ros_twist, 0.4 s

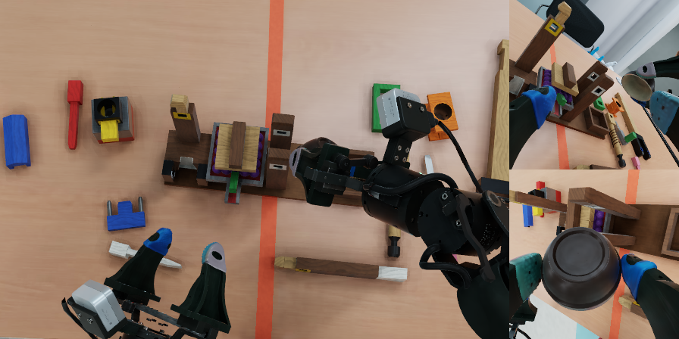R 277 -61 164, 47 60 -65, 7 -76 -64, 60. L 185 79 159, 94 -32 8, -30 -70 65, 77. Camera 44 4 914, 29 1 -96, 3 -100 0

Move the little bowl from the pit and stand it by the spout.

right_twist: {linear: {x: -0.041, y: 0.068, z: 0.040}, angular: {x: 0.47, y: 0.53, z: -0.08}}
right_gripper: {position: 0.019}
left_twist: {linear: {x: 0.010, y: 0.002, z: 0.038}, angular: {x: -0.31, y: -0.12, z: -0.02}}
left_gripper: {position: 0.077}
